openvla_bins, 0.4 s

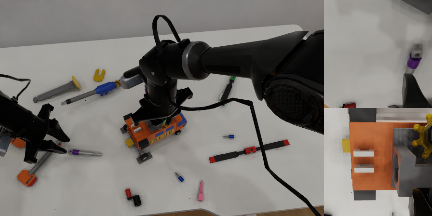R 0 31 686, 0 51 86, 87 -43 26, 19. L -251 91 718, 47 49 74, 8 -85 52, 25. Camera 718, 0 -51 -86

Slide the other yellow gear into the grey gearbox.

128 128 128 128 128 128 88 128 128 128 128 128 128 66
